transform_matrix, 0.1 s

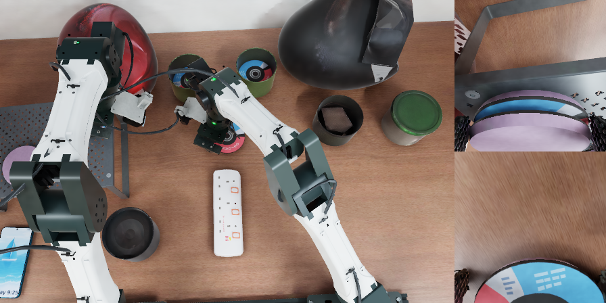R 435 31 13, 4 8 -100, 91 -42 0, 91. L 427 292 159, 4 40 -92, -99 11 0, 91. Camera 42 10 909, 36 0 -93, -4 -100 -1
right matrix: 0.415 0.909 0.036 0.435 0.906 -0.417 0.076 0.031 0.084 0.001 -0.996 0.013; gripper: 0.091
left matrix: -0.102 -0.994 0.040 0.427 -0.911 0.109 0.397 0.292 -0.399 0.004 -0.917 0.159; gripper: 0.091

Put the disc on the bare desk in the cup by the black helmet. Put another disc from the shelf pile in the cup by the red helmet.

right matrix: 0.416 0.908 0.043 0.437 0.905 -0.418 0.075 0.023 0.087 0.008 -0.996 0.017
left matrix: -0.104 -0.994 0.042 0.427 -0.911 0.112 0.397 0.292 -0.399 0.003 -0.917 0.159
